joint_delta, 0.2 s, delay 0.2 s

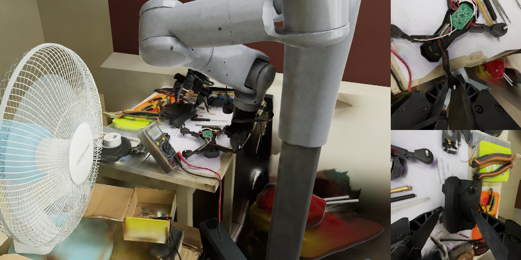R joints -33 -32 2 -108 6 50 33, 414 -187 61, 37 4 -93, 93 -7 37, 62. L joints 11 -79 38 -122 -145 -14 65, 167 -17 31, 13 -5 -99, -35 -94 0, 24. Camera -40 890 603, 31 -82 -48, -93 -36 0

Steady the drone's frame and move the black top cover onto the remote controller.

R476498497477488529454499 L500500500500500500500491
